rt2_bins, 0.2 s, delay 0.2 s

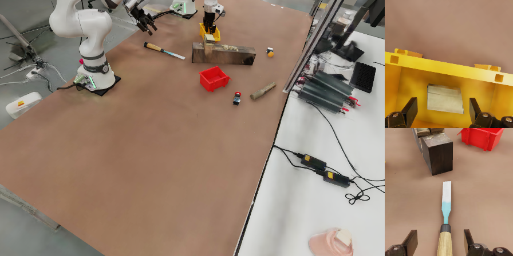R 65 -79 134, 71 8 -70, 11 -99 1, 62. L 315 273 31, 5 7 -100, 81 -59 0, 68. Camera 848 -1162 870, -23 56 -80, 89 45 6

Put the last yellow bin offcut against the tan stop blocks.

0 128 128 128 128 128 128 73 128 128 124 128 128 128 56
